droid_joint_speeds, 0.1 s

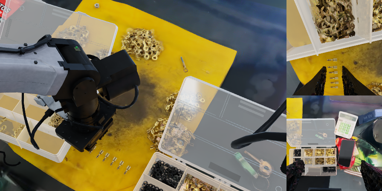R joints -14 78 99 -83 -7 -13, 281 -276 306, 47 1 -88, 1 -100 0, 94. L joints -28 96 59 -53 0 -113, 246 103 39, 0 1 -100, 100 -8 -1, 28. Camera 18 -161 739, 45 28 -85, 52 -86 -1

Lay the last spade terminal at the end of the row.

[0.00, 0.00, 0.00, 0.00, 0.00, 0.00, 0.00, -0.01, -0.06, 0.22, -0.22, 0.00, -0.01, 0.70]
